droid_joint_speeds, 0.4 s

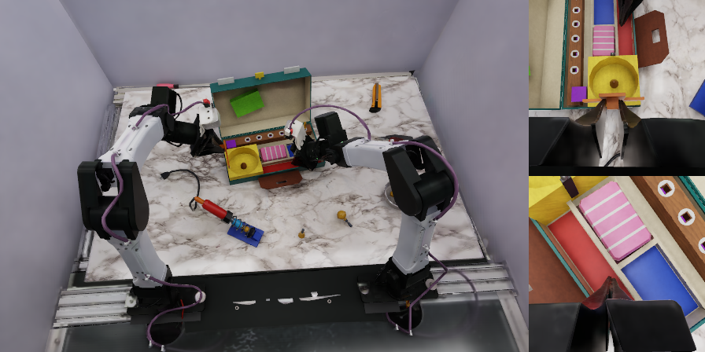R joints 21 112 62 2 -31 -33, 396 -71 25, 34 69 -64, 91 -42 2, 0. L joints -4 107 83 -46 60 68, 387 151 142, 10 -87 -48, -99 -12 0, 14. Camera -127 40 890, 48 -1 -88, -5 -100 -2

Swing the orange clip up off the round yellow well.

[-0.01, 0.00, 0.00, 0.00, 0.00, 0.00, 1.00, 0.02, 0.00, -0.02, 0.01, 0.02, 0.01, 1.00]
